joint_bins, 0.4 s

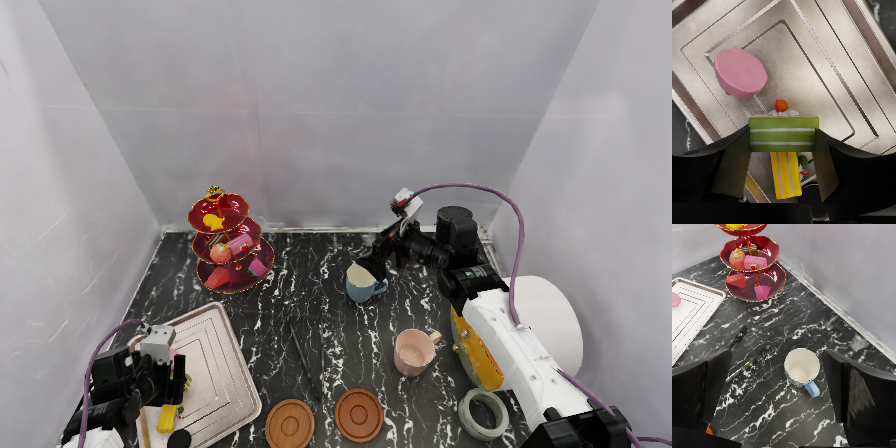R joints 12 88 81 -9 -40 -10, 424 -114 311, 60 77 -22, 79 -62 -1, 94. L joints 19 50 26 -25 15 16, 229 344 61, 68 -5 -73, -7 -100 0, 55. Camera -52 -33 857, 70 0 -71, 0 -100 0

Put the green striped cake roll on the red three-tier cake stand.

128 128 128 128 128 128 254 128 128 129 127 128 128 38
